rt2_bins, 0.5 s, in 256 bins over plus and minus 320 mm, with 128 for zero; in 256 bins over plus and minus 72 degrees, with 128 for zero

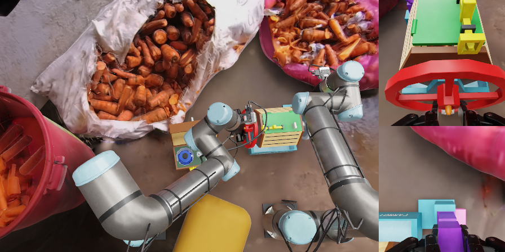R 515 -439 137, -1 0 -100, 6 -100 0, 33. L 394 -136 141, 3 -45 -89, -100 -6 0, 33. Camera 136 112 1256, 24 -1 -97, -2 -100 1

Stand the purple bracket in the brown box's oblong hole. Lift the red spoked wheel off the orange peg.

0 129 121 128 128 128 129 255 128 134 129 128 128 128 255
